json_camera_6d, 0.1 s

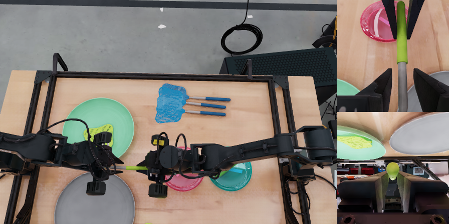R -85 172 879, -83 19 53, -3 92 -38, 12. L -149 168 875, 69 29 66, -3 93 -37, 23. Camera 1021, 1 -37 -93
{"right": {"position": [-0.085, 0.172, 0.879], "rotation": [0.559, 0.334, 0.758, -0.031, 0.923, -0.384], "gripper": 0.012}, "left": {"position": [-0.149, 0.168, 0.875], "rotation": [0.722, -0.235, -0.651, -0.035, 0.927, -0.374], "gripper": 0.023}}

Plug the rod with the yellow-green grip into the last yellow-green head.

{"right": {"position": [-0.080, 0.172, 0.881], "rotation": [0.562, 0.334, 0.757, -0.032, 0.923, -0.384], "gripper": 0.000}, "left": {"position": [-0.162, 0.161, 0.867], "rotation": [0.741, -0.197, -0.642, -0.073, 0.927, -0.368], "gripper": 0.029}}
